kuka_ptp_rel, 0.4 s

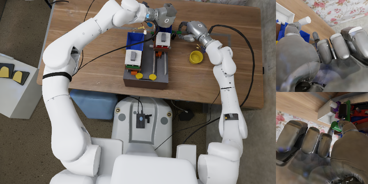R joints -41 -35 -13 -94 -35 7 30, 647 -148 163, 21 41 -89, -98 6 -21, 14, tips -57 -149 233, -55 -171 234, -29 -143 139, -8 -144 134, 11 -149 126. L joints -27 32 86 -77 94 -30 23, 688 -52 257, 86 -8 -51, -5 -100 7, 35, tips -66 144 221, -65 190 222, -33 153 124, -12 156 120, 8 161 112. Camera 107 43 1037, 20 2 -98, 8 -100 0

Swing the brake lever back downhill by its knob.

R: PTP_REL {A1 3.35, A2 0.84, A3 -1.47, A4 4.30, A5 -0.20, A6 1.42, A7 -0.40}
R: GRIP(0.0)
L: GRIP(38.1)
